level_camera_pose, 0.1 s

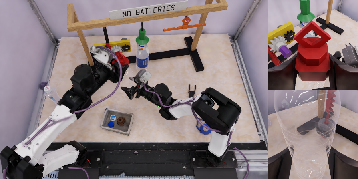R -63 791 478, -81 -6 59, 59 0 81, 59. L -76 629 475, 61 4 79, 79 -1 -61, 48. Camera 960, -3 87 49, 100 4 0
R484698369419494559559500581059 L481657369561504579579499439048

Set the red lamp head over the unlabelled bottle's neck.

R484698369419494559559500581018 L483656370558499581581500442003
